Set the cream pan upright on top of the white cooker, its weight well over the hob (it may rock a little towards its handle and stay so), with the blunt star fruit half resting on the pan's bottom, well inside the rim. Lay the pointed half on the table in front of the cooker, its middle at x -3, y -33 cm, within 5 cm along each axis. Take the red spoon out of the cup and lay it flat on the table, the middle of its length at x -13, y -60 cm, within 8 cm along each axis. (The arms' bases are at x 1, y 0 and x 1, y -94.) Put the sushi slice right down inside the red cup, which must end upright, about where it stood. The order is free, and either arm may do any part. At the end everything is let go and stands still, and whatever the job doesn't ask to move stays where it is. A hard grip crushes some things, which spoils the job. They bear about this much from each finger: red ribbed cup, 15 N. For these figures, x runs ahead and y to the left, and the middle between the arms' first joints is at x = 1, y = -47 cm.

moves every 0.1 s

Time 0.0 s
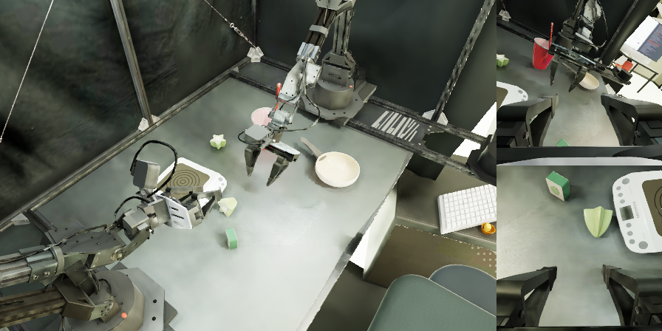C546 R507674402465582455579500439054 L481643369568516571431546556055

R509499508503493500500 L499491496498501502500
R517497515505487500500 L498482491497502504500
R522493519505484500500 L497475485495503506500
R522490520505483500500 L497475479493504507500
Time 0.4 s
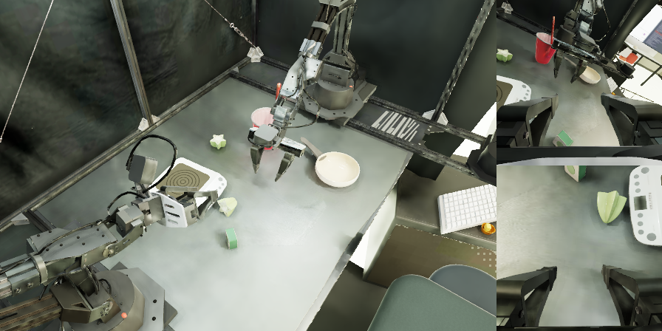C546 R513675407473586456589504454054 L479640366568526569429545553055

R524491520505482499500 L497480478491505508500
R524491520505482499500 L497482480491505510500
R524492521506482499500 L497484483491504510500
R524492521506482499500 L498486485491504510500
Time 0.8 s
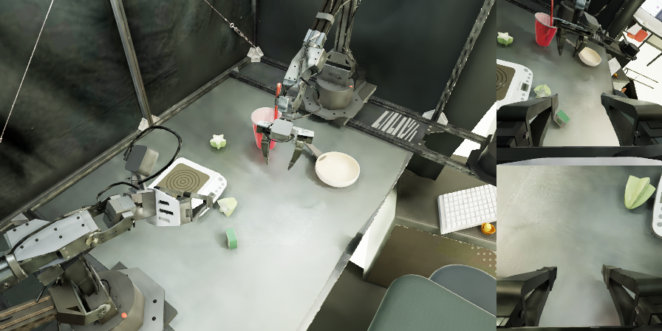C546 R522674415484590459597507478054 L477637359566544561425543551055

R525493521506481499500 L498485487492504510500
R524494521506481500500 L498487487491504509500
R524495522507481500500 L499489487491504510500
R525495521507481499500 L499490488491504511500
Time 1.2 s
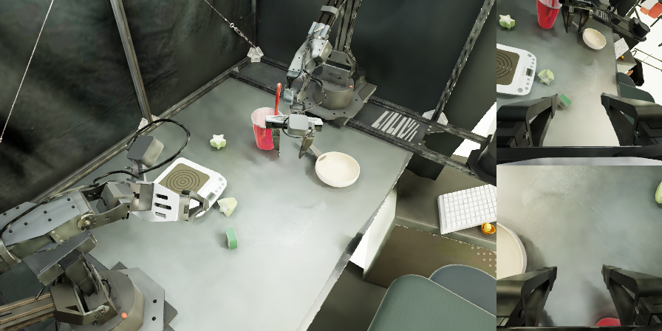C546 R530673424494594465600507502054 L475635354561559553421539548055

R526496521507480499500 L500489488492505511500
R527496520507480500500 L499489490492504511500
R528497520507480500500 L499490490492504511500
R528498520507479500500 L500490490491504511500
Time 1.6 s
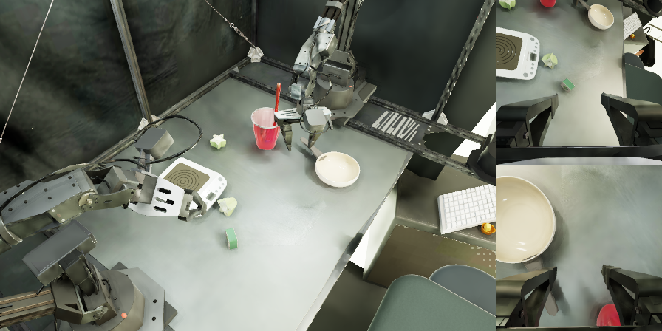C546 R539672431501596473596506526054 L474634351553573543418533546055

R519499513505486499500 L501491493495503506500
R517499512504488499500 L501491494496503506500
R517501512504487500500 L501491494496503506500
R518501512505487500500 L502491494495503506500
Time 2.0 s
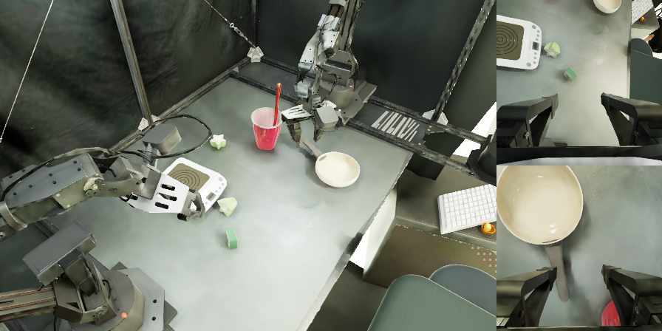C546 R544672436505598480591504541054 L473633348546581536416528545055

R513500507503491500500 L502492496497503503500
R510502506502492499500 L502492496498503503500
R509504505502492499500 L502492497499502503500
R510505505503493499500 L502492497499502502500
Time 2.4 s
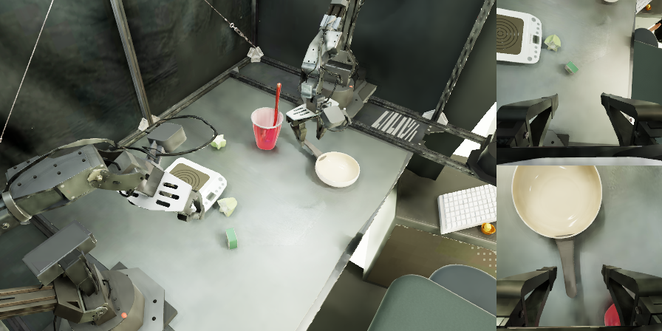C546 R546673439507598483587502549054 L472633347543585532415525546055

R510504503502494500500 L502492497499502502500
R510505504502493500500 L502491497498502501500
R509505504502493499500 L502491497498502502500
R509505504503494499500 L502491497
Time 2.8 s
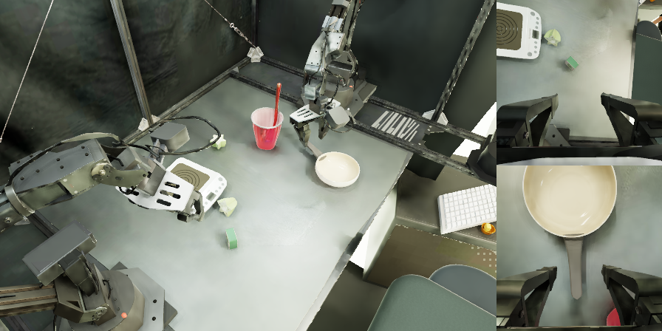C546 R549674440508599486584501555054 L472633346540587529415524546055

R507504502502496499500 L502493498
R506503501501497499500 L503492500
R504503501 L503493500
R503502500 L503493501
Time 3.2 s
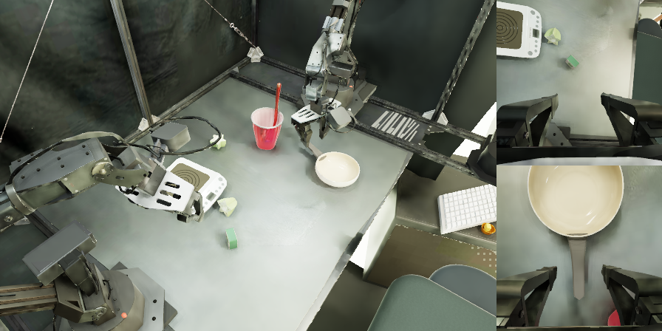C546 R549674441508599487583501556054 L472632345539588528415523547055

R503501499 L503493500
R503502500 L502495500
R503501500 L501497500
R502501500 L500498500
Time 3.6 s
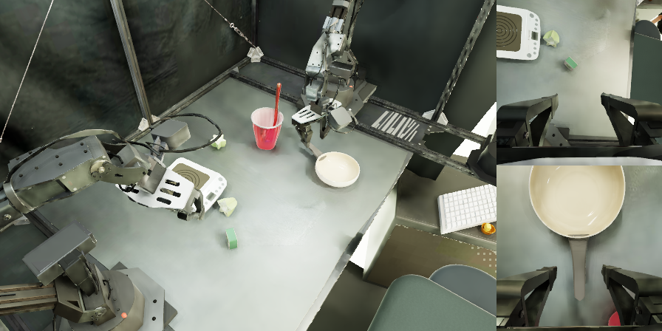C546 R550675441509599487582500557054 L473631345540587529415524547055

hold
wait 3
R501508499
R501514497
R501516496
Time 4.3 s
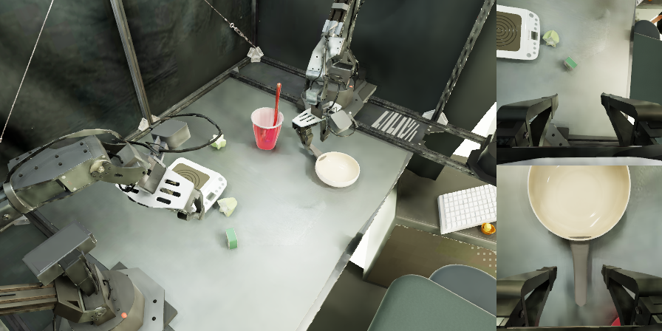C546 R551678440509599488582499557054 L473631345540587528415524547055

R502514497
R501511498
R501509498
R501509498
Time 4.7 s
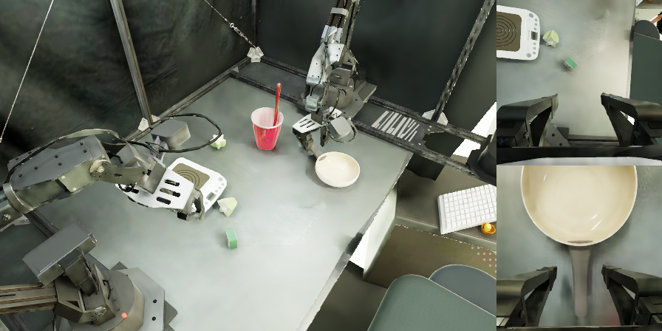C546 R551682439509599488582499557054 L473631345541587528415524548055

R500508498
R501508498
R500506498
R500503499
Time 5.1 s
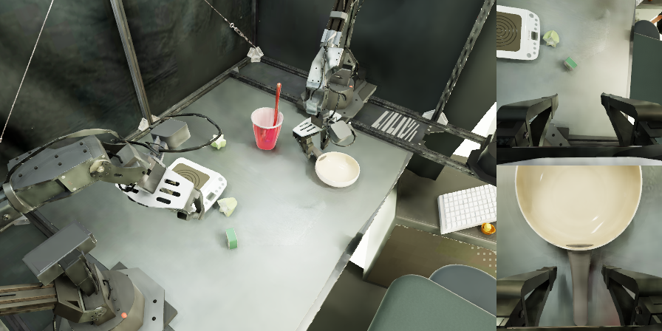C546 R552684439509599488582499557054 L473631345540587528415524548055

hold
hold
hold
R500500500499500501460
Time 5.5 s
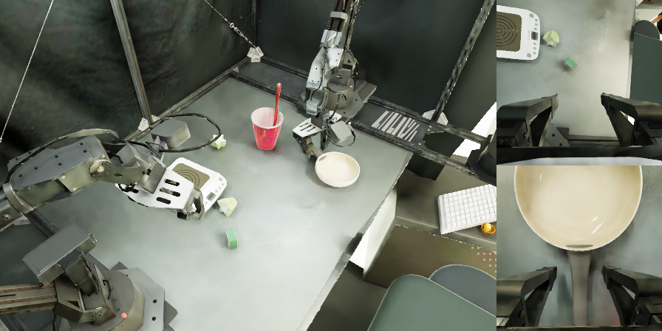C546 R552685439509599487582500557048 L473631345540587529415524547055

R500500500499499501460
R499499500499500501460
R500499500500500500476
R499499500500500500476
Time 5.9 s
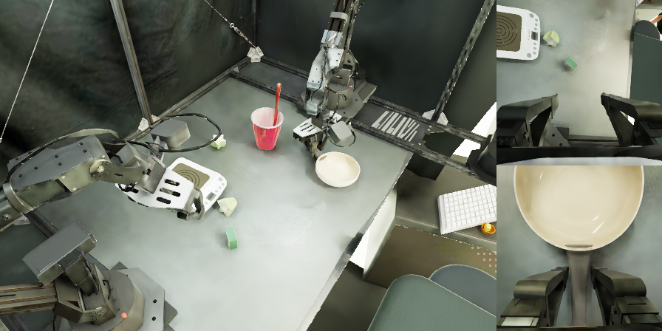C546 R552685439509599487582500558025 L473631345540587529415524547055

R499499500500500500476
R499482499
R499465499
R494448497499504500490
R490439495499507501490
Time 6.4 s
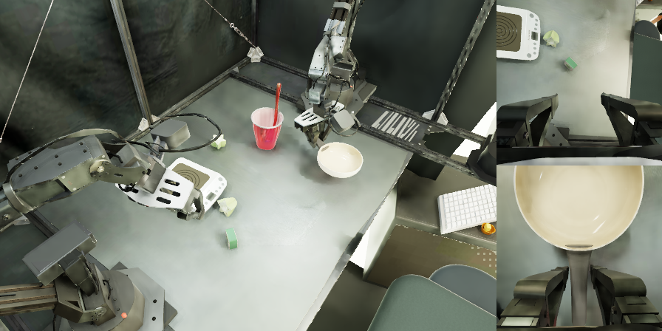C546 R552673440509599488583499556017 L473631345540587529415524548055

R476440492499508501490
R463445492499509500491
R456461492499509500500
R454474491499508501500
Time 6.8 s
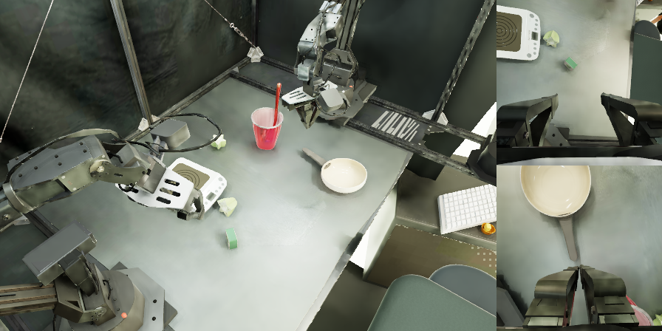C546 R541657438508599487588499548000 L473631345540587529415524548055

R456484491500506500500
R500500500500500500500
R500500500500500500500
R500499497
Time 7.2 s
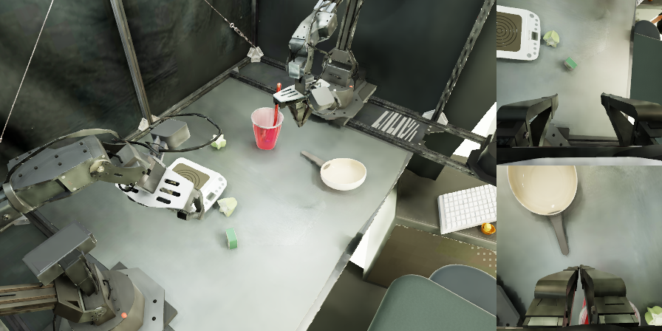C546 R537656437508599488588499547000 L473631345540587529415524548055

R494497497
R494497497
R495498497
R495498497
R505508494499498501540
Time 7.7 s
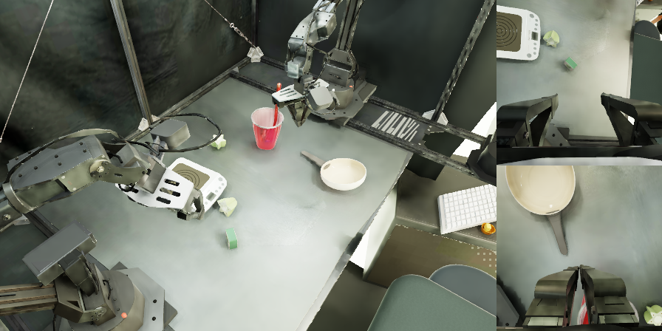C546 R536656437507599487589499546005 L473631345540587529415524548055

R517519492499495500540
R526528492499492500540
R530531493499491499524
R528529494500492499511
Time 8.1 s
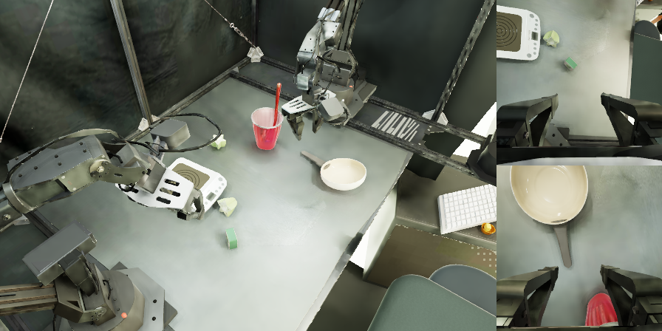C546 R543664434508599486585501553052 L473631345540587529415524548055

R519520497500495499500
R514518499500495500500
R512519500501496499500
R512519499501496499500
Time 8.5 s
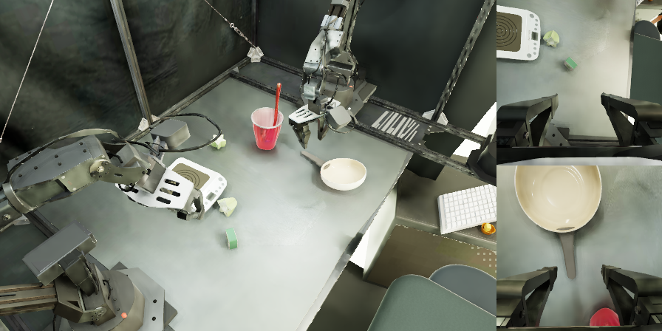C546 R546669433508599486582502557053 L473631345540587529415524548055

R511516499500497499500
R510513500500497499500
R509512500
R508512501501497499500
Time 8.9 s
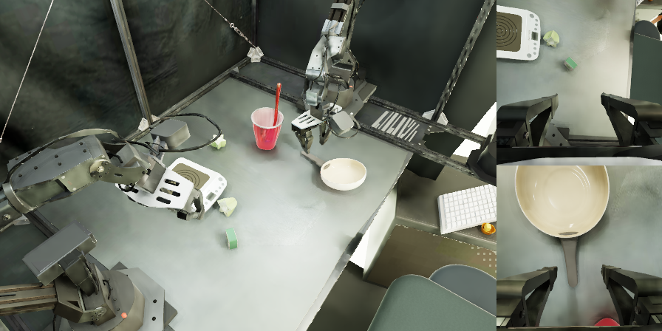C546 R549673432509599485580502560053 L473631345540587529415524548055

R508512501
R508511501
R507509501501498500500
R506506502
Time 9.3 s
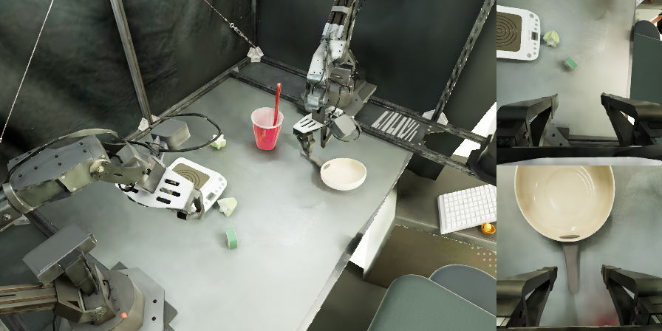C546 R550675431509599485579502561053 L473631345540587529415524548055

R505505503
R504504504
R505504504
R504503503
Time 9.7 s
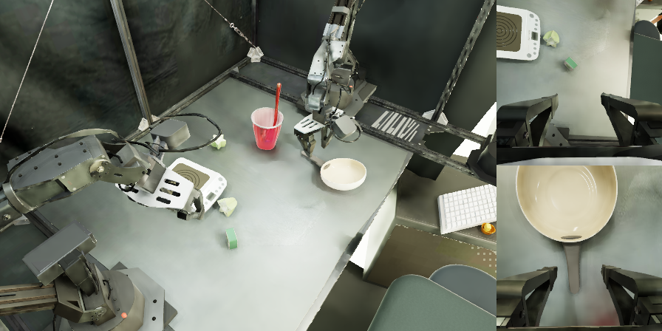C546 R550676431509599486578502562053 L473631345540587529415524548055

R503502502
R502502502
hold
hold
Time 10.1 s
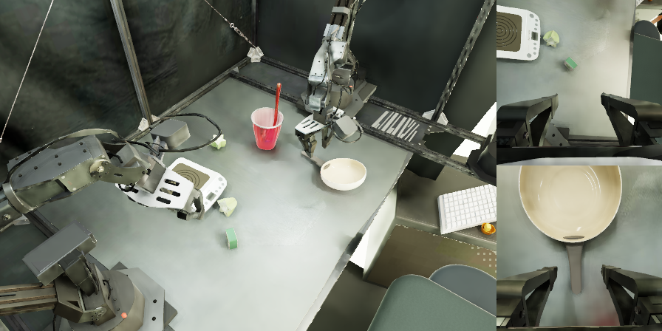C546 R551676432509599486578501562053 L473631345540587529415524548055

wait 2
R502509500
R503515499
R504517499500499500500
R504515498
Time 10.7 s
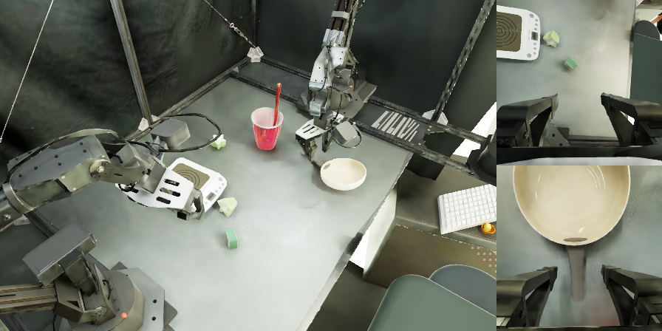C546 R552681432509599487578501563053 L473631345540587529415524548055

R504513499
R503509499
R503508500
R502508499
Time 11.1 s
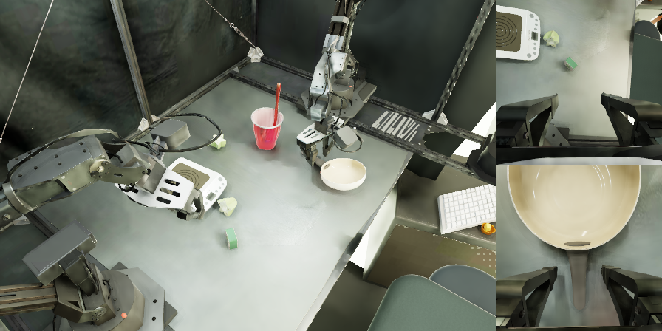C546 R553684431509599487578501563053 L473631345540587529415524548055

R502508499
R502508499
R502504499
R501502500
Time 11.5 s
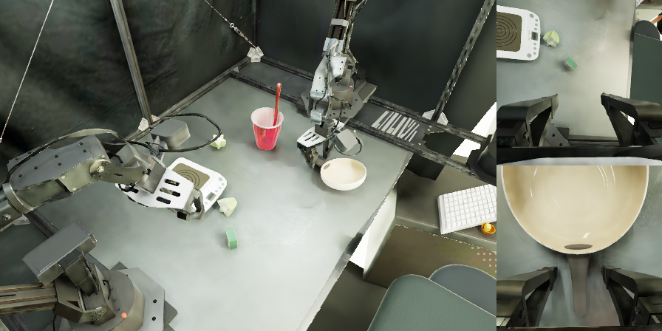C546 R553687431509599487578501563053 L473631345540587529415524548055

hold
hold
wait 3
R500500500500499499460
R500500500500499499460
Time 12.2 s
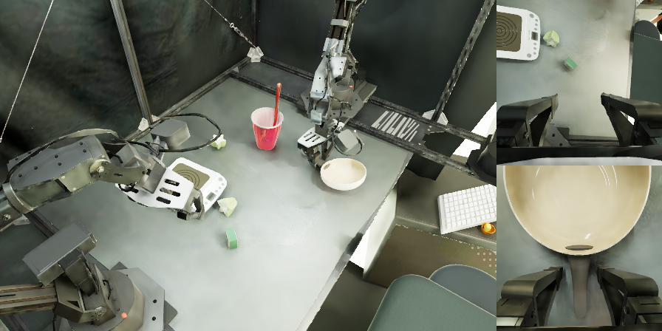C546 R554687431510599487577501564033 L473631345540587529415524548055

R500500500500500500460
R499499500500501500475
R498499500500501500475
R499499500500500500475
R499483500501502500490
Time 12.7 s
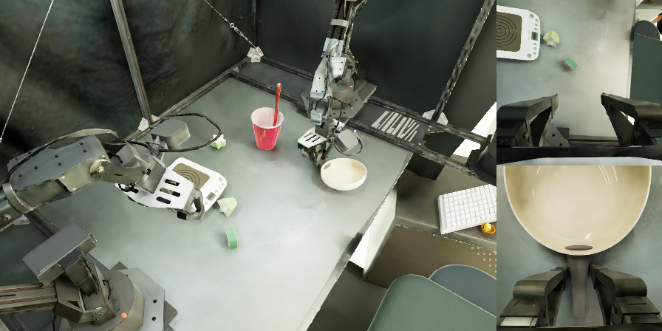C546 R554687432510599487577500564026 L473631345540587529415524548055

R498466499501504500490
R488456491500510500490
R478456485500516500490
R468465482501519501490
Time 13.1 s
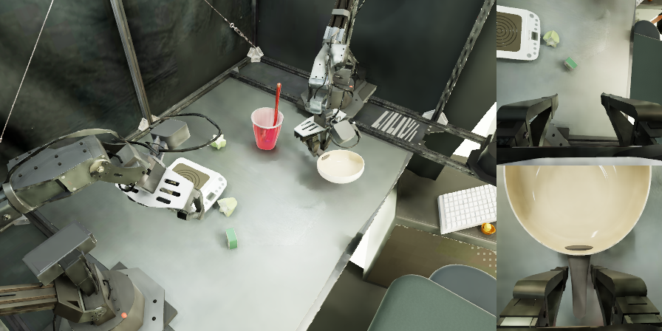C546 R550675430510599490586497552018 L473631345540587529415524548055

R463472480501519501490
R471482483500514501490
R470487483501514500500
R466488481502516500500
